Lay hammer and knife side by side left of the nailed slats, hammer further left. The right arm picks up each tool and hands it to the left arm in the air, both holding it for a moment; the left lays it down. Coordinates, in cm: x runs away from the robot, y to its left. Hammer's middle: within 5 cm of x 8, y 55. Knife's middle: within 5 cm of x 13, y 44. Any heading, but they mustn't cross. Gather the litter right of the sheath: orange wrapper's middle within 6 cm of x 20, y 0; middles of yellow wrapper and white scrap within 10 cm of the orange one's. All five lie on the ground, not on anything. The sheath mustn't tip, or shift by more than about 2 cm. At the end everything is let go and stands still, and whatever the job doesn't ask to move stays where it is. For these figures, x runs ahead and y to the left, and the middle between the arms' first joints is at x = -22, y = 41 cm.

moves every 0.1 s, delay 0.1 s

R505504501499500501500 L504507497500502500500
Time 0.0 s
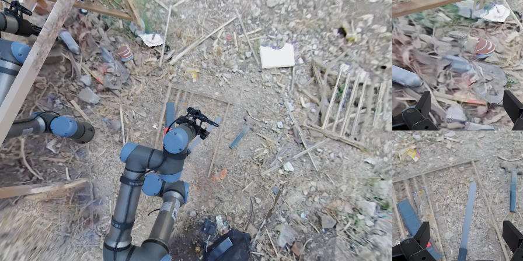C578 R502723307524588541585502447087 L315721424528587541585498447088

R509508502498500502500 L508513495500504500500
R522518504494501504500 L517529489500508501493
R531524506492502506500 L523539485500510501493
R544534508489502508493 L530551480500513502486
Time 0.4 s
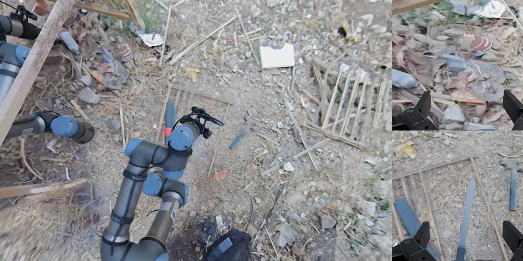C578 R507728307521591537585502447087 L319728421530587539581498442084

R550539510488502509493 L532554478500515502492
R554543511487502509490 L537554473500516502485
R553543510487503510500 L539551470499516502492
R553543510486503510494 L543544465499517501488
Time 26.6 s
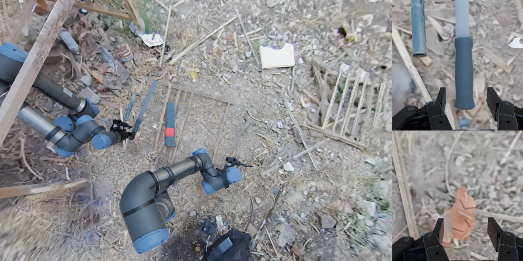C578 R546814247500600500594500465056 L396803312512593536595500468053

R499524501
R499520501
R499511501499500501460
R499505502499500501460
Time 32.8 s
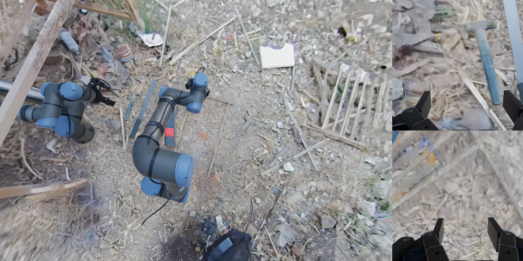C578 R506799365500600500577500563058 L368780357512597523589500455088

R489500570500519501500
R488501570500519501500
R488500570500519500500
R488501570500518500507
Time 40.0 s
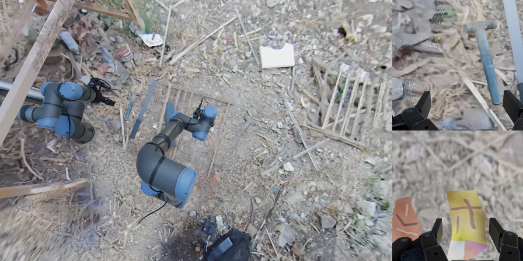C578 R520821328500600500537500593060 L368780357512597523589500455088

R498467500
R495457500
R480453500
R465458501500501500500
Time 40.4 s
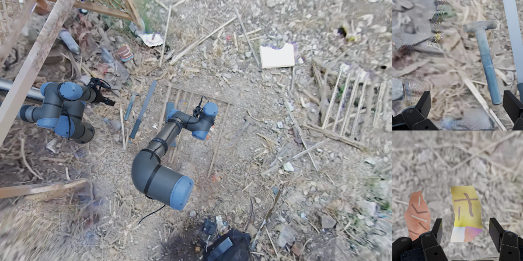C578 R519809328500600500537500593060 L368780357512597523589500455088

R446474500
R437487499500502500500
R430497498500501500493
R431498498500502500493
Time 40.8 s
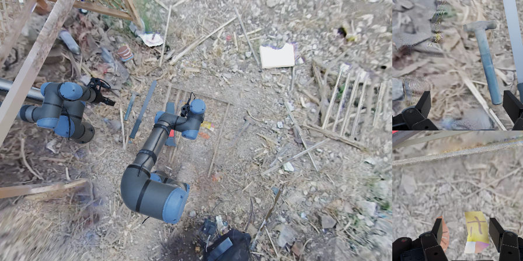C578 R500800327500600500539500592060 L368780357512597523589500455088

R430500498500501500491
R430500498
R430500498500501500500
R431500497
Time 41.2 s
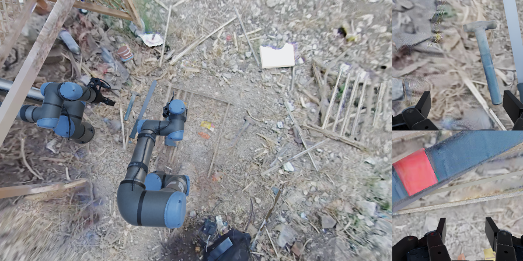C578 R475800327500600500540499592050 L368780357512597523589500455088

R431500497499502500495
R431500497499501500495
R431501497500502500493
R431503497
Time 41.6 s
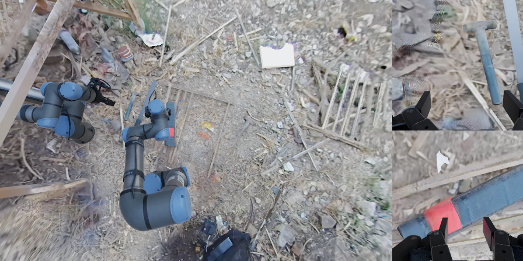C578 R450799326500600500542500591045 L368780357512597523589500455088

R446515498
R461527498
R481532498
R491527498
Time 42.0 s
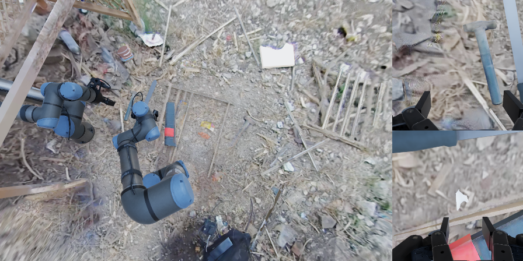C578 R432805325500600501543499590043 L368780357512597523589500455088

R499516499
R499508499
R499502499
hold
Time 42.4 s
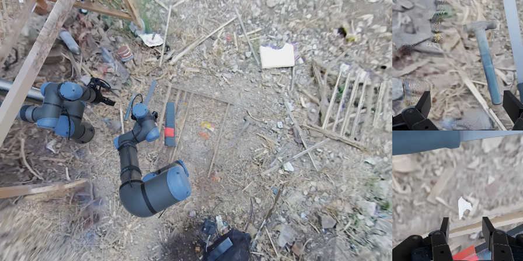C578 R431810325500600501543499590043 L368780357512597523589500455088

hold
R498503500499497500500
R497505500499494500500
R496510501500487500500
R495513502500482500500
R496516501500481500500
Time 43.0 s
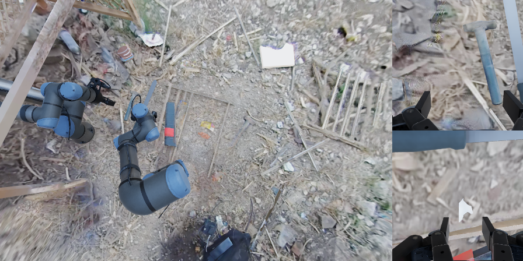C578 R430812325500600500534500594043 L368780357512597523589500455088

R496515501499484500500
R497518500500491500500
R497521500500496500500
R498519499
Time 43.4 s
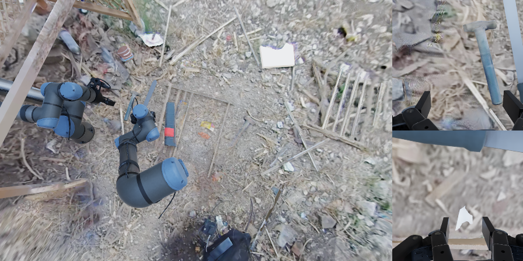C578 R429818326500600500517500598043 L368780357512597523589500455088

R499514500
R500507499
R500503499
hold
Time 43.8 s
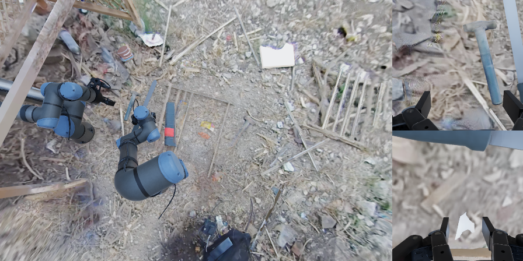C578 R429822326500600500517500599043 L368780357512597523589500455088

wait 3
R500501500
hold
hold
R500502500
R500502500
hold
R500501500
hold
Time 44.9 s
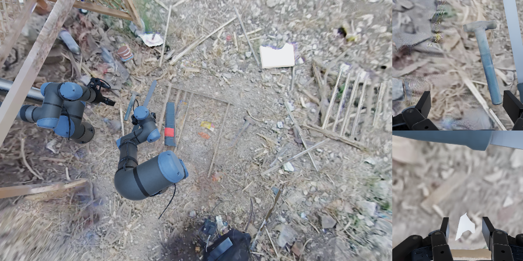C578 R429823326500600500517500599043 L368780357512597523589500455088

R500502500
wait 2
R500501499
hold
R500501500
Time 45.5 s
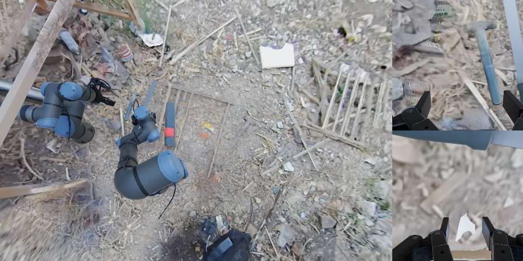C578 R429823326500600500517500599043 L368780357512597523589500455088

R500501500
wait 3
R500499500
R500498500
R500497500
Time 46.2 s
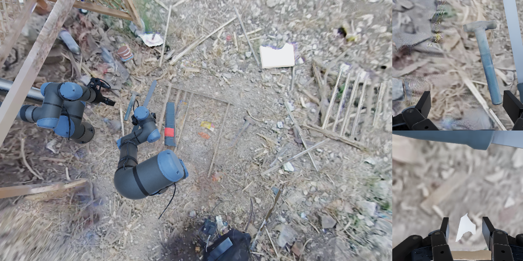C578 R429824326500600500517500599043 L368780357512597523589500455088

R499497501
R499498501
hold
hold
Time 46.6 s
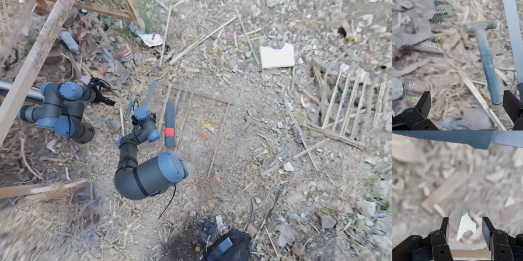C578 R429823326500600500517500599043 L368780357512597523589500455088

hold
R499498501
R499498501
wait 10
R500501500
R500501500500500500485
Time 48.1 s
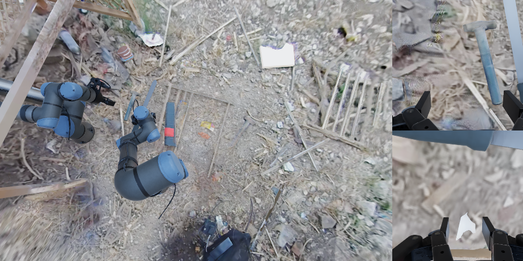C578 R428823326500600500517500599043 L368780357512597523589500455088

R500501500500500500485
R500501499500500500469
R500501499500500500482
R500501499500500500484
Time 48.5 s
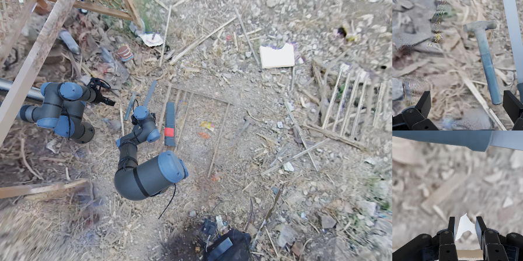C578 R428823326500600501517500599024 L368780357512597523589500455088

R501500499500500500490
R501500499500500500490
R501500500500500500490
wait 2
R500492500
R500483500
R503465499
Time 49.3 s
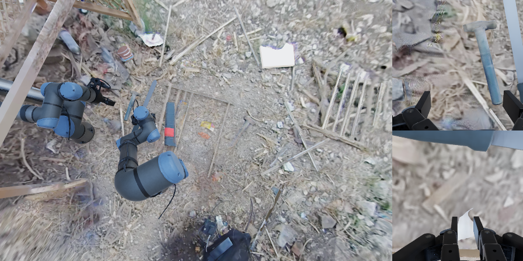C578 R428821326500600500517500599021 L368780357512597523589500455088

R505455499
R519454493500501500490
R532460489500503500490
R551476481500504500490
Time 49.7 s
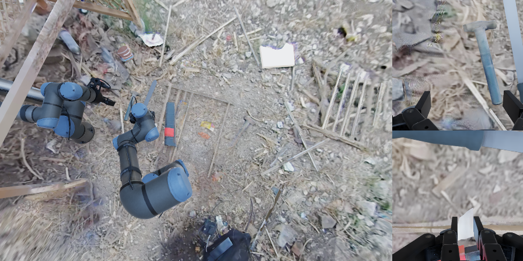C578 R430808325500600500517500599021 L368780357512597523589500455088

R560487478500505500490
R567498473500505500490
R567500473500506500490
R567501473500505500490
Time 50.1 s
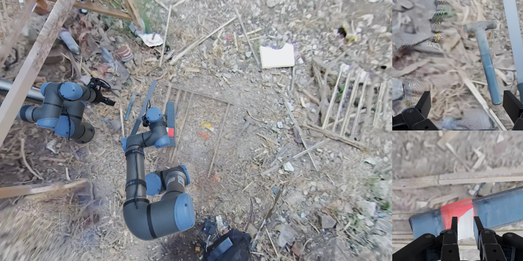C578 R454802316500600500523500597021 L368780357512597523589500455088

R567501473500505500490
R567501473500505500490
R567501473500506500490
R567501473499506500490
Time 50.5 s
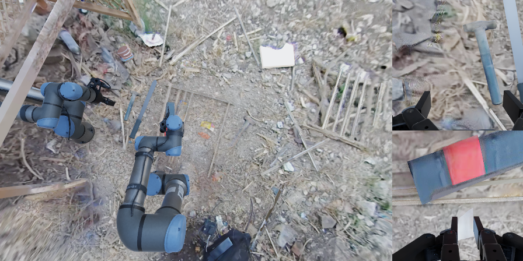C578 R478802307500600500529500596021 L368780357512597523589500455088

R567501474500505500490
R559510477500505500490
R551519480500504500490
R533531487499503500490
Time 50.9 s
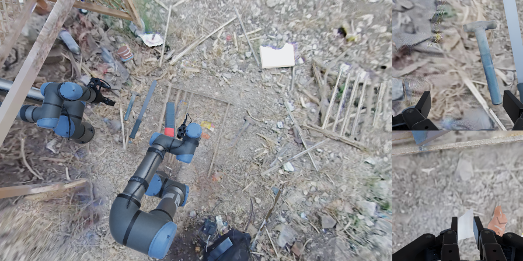C578 R501804298500600500535500594021 L368780357512597523589500455088

R521537491
R507535496
R503528497
R500520498
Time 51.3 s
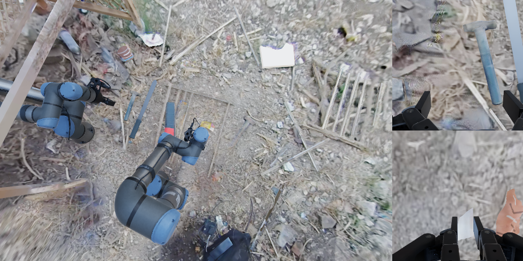C578 R508816296500600500537500593021 L368780357512597523589500455088

R500517498
R500510499500500500514
R500505499500500500514
R500501499500500500514
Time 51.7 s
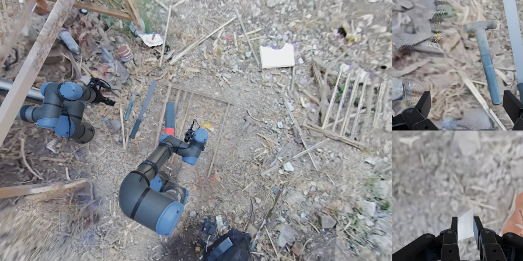C578 R508821296500600500537500593025 L368780357512597523589500455088

R500500499500500500506
hold
hold
R500493499
R500485499
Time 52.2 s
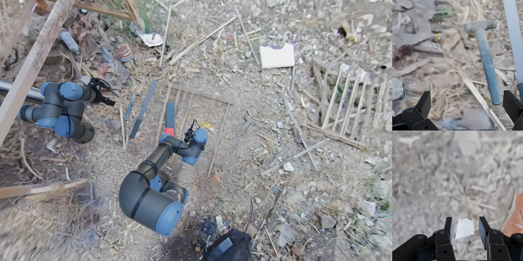C578 R508821295500600500537500593035 L368780357512597523589500455088

R501469500500500500510
R501459501500500500510
R501451501500500500528
R501449500500501500519
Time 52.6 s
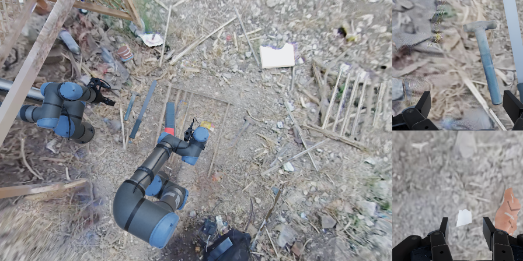C578 R508812295500600499537501593045 L368780357512597523589500455088

R500450500501501500534
R500452500501500500522
R500464500500500500524
R501472500500500500513
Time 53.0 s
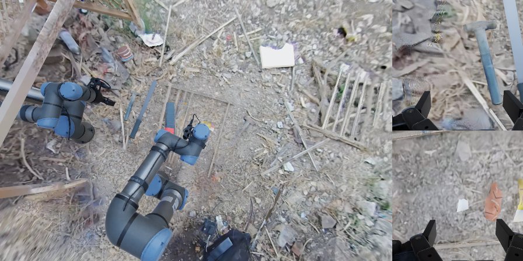C578 R507793295500600500537500593077 L368780357512597523589500455088

R501487500500501500507
R501494500
hold
hold
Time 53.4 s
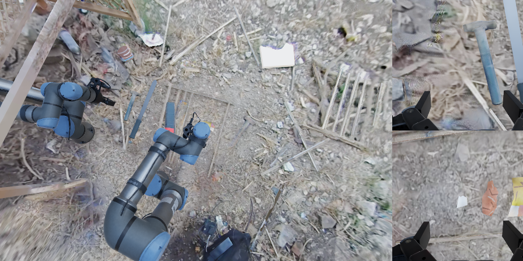C578 R508788295500600500537500593087 L368780357512597523589500455088

hold
hold
hold
hold
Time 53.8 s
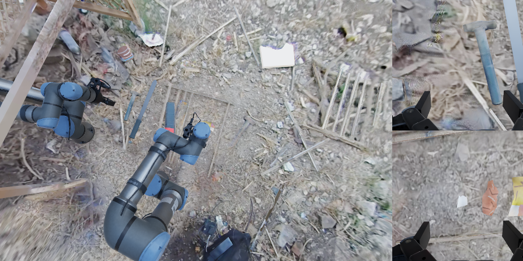C578 R508788295500600500537500593087 L368780357512597523589500455088

hold
hold
hold
hold
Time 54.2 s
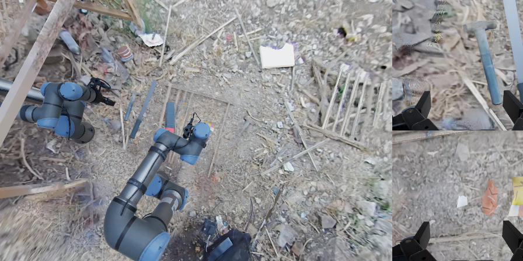C578 R508788295500600500537500593087 L368780357512597523589500455088

hold
hold
hold
hold
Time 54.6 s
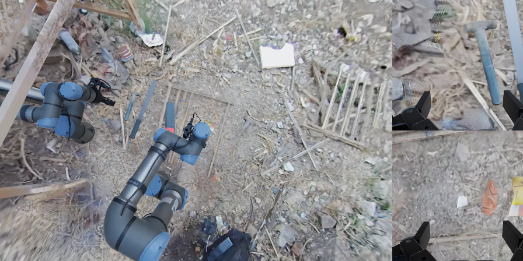C578 R508788295500600500537500593087 L368780357512597523589500455088

done
